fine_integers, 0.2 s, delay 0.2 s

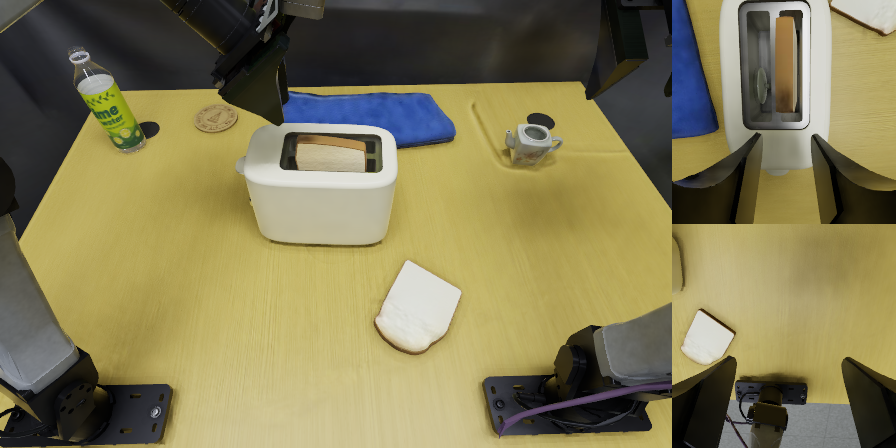R 275 -347 316, 44 3 -90, 4 -100 -2, 87. L 319 54 263, -3 -67 -75, -100 8 -4, 39. Camera -81 -9 557, 58 -1 -82, -2 -100 0
27505,-34684,31591,-30330,-527,-7120,8700,31931,5423,26313,17119,-18806,6904,3884

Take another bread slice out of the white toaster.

27493,-34683,31601,-30330,-521,-7120,8700,31783,5377,25657,17284,-18505,6425,3990
